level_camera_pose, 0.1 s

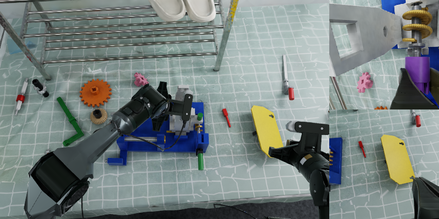R 321 689 225, 10 79 61, 99 -3 -13, 0. L -9 780 373, 11 92 36, -16 38 -91, 28. Camera 899, -1 90 43, 100 1 0
R580672306510579561599497487000 L498695343511592536484538409028

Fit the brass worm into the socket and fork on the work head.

L497697343520591537487540409000
